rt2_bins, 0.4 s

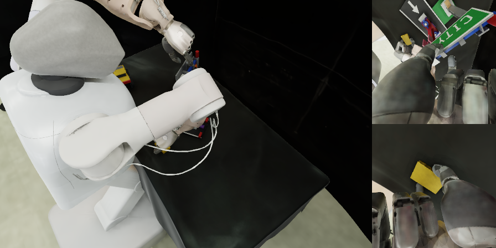R 261 -42 16, 5 50 -86, 99 -11 0, 40, tips -48 -73 200, -46 -123 200, -22 -78 97, -3 -80 91, 16 -85 80. L 448 42 324, 25 9 -96, 54 -84 6, 22, tips -42 81 194, -41 111 194, -25 78 97, -3 80 93, 15 86 83. Camera -18 -594 950, 36 49 -79, 80 -61 -1

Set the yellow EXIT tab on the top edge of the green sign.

0 128 128 140 128 128 128 199 128 128 128 128 128 128 128 128 128 128 128 128 128 128 128 128 128 128 128 128 128 191 128 128 128 128 128 128 128 128 128 128 128 128 128 128 128
